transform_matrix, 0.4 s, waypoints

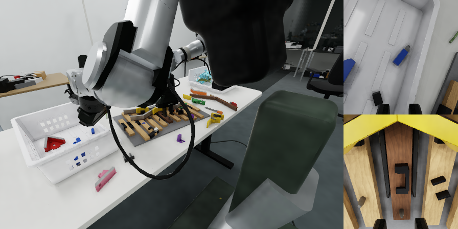R 239 7 54, -10 2 -99, -17 -99 0, 32. L 345 331 104, 51 -5 -86, 34 -90 26, 21. Camera -295 509 447, 62 -62 -48, -70 -71 0
right matrix: 0.981 -0.166 -0.103 0.239 -0.165 -0.986 0.018 0.007 -0.105 -0.001 -0.995 0.054; gripper: 0.032
left matrix: 0.788 0.344 0.510 0.345 0.428 -0.902 -0.054 0.331 0.442 0.261 -0.858 0.104; gripper: 0.021

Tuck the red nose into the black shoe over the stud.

right matrix: 0.981 -0.165 -0.104 0.239 -0.164 -0.986 0.018 0.007 -0.105 0.000 -0.994 0.054; gripper: 0.031
left matrix: 0.603 0.519 0.606 0.423 0.368 -0.855 0.366 0.451 0.708 0.002 -0.706 0.052; gripper: 0.022
